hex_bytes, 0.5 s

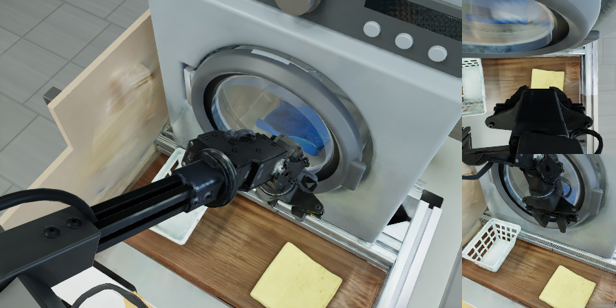R 70 512 263, 25 95 20, 83 -11 -54, 29. Camera 715, 0 84 55, 100 0 0

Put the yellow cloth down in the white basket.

6FA811B837D05948FC000
